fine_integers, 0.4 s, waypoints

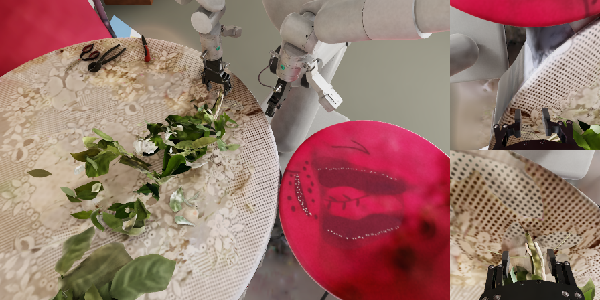R 254 -140 49, 4 4 -100, -18 98 3, 53. L 248 68 91, 11 -11 -99, 99 1 11, 29. Camera 739 307 801, -37 -34 -87, -59 80 -6
25374,-13990,4936,-2821,30818,589,5320,24828,6765,9112,21144,21139,2,2901

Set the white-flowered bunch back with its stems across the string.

26024,-14730,9200,-2736,30742,675,7034,24833,6762,9125,21156,21121,18,2960
